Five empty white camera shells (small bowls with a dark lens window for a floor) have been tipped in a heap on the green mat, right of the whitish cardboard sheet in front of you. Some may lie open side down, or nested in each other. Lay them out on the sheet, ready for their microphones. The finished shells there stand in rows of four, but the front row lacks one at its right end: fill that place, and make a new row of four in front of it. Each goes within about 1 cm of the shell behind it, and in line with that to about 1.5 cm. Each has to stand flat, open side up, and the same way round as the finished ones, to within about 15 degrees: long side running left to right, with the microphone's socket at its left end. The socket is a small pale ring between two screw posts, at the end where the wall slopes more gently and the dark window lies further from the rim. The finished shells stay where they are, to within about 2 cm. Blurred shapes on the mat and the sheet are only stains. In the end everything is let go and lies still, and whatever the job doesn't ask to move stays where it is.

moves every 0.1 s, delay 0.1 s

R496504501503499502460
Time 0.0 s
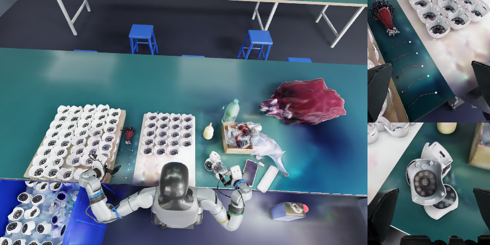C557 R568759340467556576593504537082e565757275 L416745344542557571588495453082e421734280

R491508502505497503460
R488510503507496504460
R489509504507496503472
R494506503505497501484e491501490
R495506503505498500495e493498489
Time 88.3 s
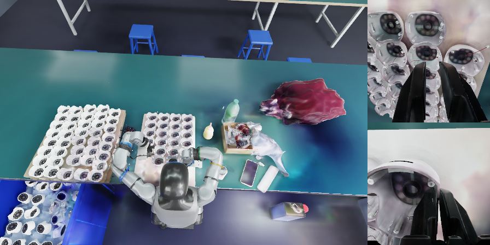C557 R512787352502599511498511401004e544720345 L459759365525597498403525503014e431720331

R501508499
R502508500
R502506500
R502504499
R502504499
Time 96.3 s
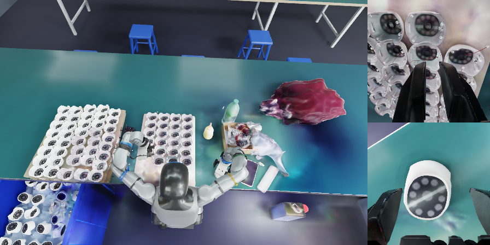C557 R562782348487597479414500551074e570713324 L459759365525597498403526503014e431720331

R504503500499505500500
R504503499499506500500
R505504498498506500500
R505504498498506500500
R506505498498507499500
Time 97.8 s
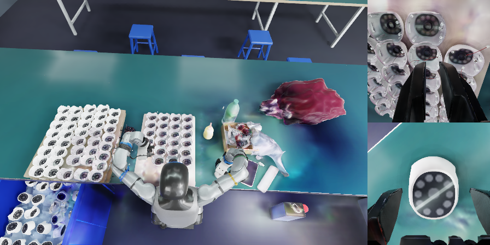C557 R564784348485596479421501562074e571715324 L459759365525597498403526503014e431720331

hold
R501504499
R501507498
R501509498
R500507500
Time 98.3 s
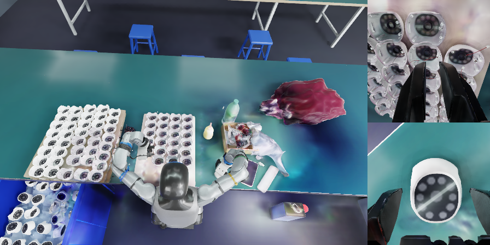C557 R565786347484596478423502563074e571716324 L459759365525597498403526503014e431720331

R499506500
R498506500
R498506499
R498506499
R499505500
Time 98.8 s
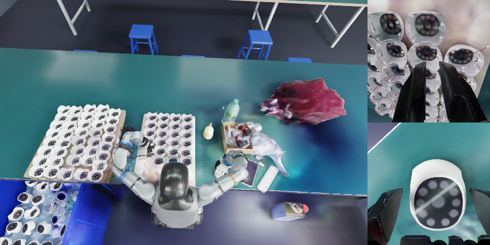C557 R564788347484596478423502563074e571717325 L459759365525597498403526503014e431720331

R499505500
R499505500
R499505500
R499505500
R499503500
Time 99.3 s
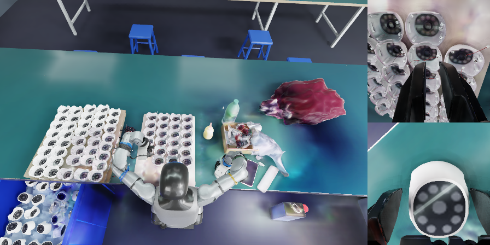C557 R564790346484596478423502563074e571717325 L459759365525597498403526503014e431720331

R499503500
R500503500
R499504499
R499504499
R498504500
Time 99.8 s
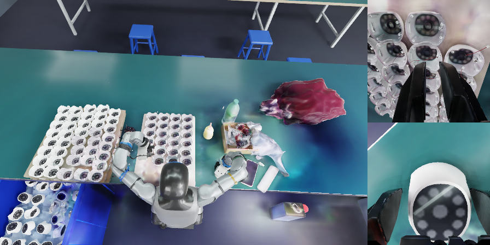C557 R564791346484596478423502563074e571718325 L459759365525597498403526503014e431720331

R499504500
R499504500
R499503500500498500494
R500501501500498499494
R500500501500499499488
